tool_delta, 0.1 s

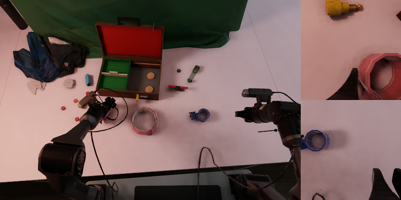R 364 735 269, 1 95 31, 100 0 -4, 20. L -242 870 354, -16 90 40, 74 -16 66, 73. Camera 903, -2 91 42, 100 2 0

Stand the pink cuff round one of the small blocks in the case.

R500500500 L502498501500500499501
